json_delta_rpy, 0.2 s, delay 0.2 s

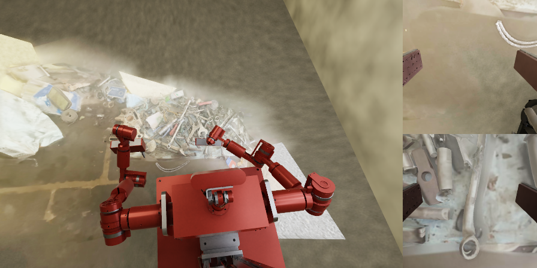R 491 -22 63, 38 2 -93, -13 -99 -7, 94. L 385 410 222, -5 1 -100, -1 -100 -1, 94. Camera -113 49 1395, 45 -3 -89, -11 -99 -2

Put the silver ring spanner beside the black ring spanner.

{"right": {"position": {"x": 3.0, "y": -0.6, "z": -7.5}, "rotation": {"roll": 0.0, "pitch": -0.3, "yaw": 0.3}, "grip": 0.29}}
